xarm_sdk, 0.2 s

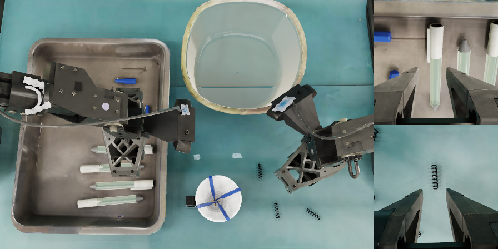R -30 -230 49, 0 0 -100, 57 -82 0, 23. L 10 101 56, 0 0 -100, -100 1 0, 26. Camera -157 -4 812, 26 0 -97, 1 -100 0
right.set_servo_cartesian([-30.4, -230.1, 48.7, -180.0, 0.1, 34.9])
right.set_gripper_position(288)
left.set_servo_cartesian([9.7, 101.1, 55.7, -179.9, 0.1, -90.4])
left.set_gripper_position(336)

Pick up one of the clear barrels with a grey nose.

right.set_gripper_position(277)
left.set_servo_cartesian([6.5, 95.1, 50.8, -179.9, 0.2, -90.7])
left.set_gripper_position(320)
